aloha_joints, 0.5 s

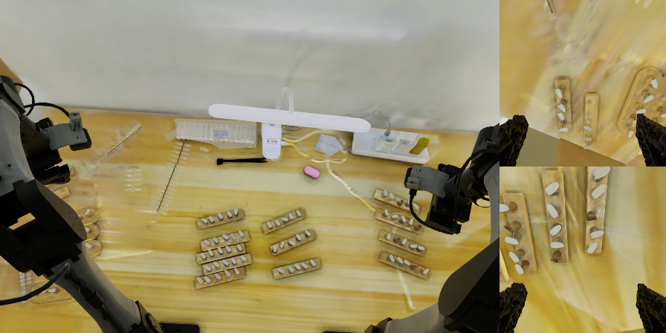R joints -26 104 81 -67 0 -97, 302 -374 94, 1 1 -100, 94 -34 1, 93. L joints 34 127 119 -82 0 93, 354 471 109, 0 -1 -100, -86 -50 0, 93. Camera 52 34 854, 39 1 -92, 5 -100 1
[0.589, 2.215, 2.086, -1.439, 0.007, 1.629, 0.99, -0.453, 1.814, 1.417, -1.163, -0.007, -1.684, 0.99]

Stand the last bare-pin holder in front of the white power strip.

[0.589, 2.215, 2.086, -1.439, 0.007, 1.629, 1.00, -0.454, 1.787, 1.412, -1.206, -0.004, -1.691, 1.00]
